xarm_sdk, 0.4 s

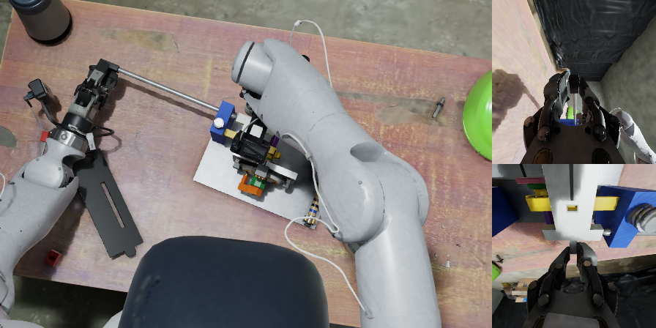R 483 -4 111, 0 0 -100, 24 97 0, 12. L 517 327 107, 97 -24 -2, 1 -1 100, 17. Camera 181 -15 1303, 15 2 -99, 15 -99 0
right.set_servo_cartesian([482.9, -4.3, 111.0, -179.9, 0.2, 166.2])
right.set_gripper_position(85)
left.set_servo_cartesian([517.1, 326.6, 107.1, 90.9, -0.5, 75.8])
left.set_gripper_position(120)

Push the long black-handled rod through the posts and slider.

right.set_servo_cartesian([482.7, -4.2, 110.8, -179.9, 0.1, 166.2])
right.set_gripper_position(0)
left.set_servo_cartesian([514.5, 317.8, 107.1, 91.0, -0.5, 75.8])
left.set_gripper_position(0)
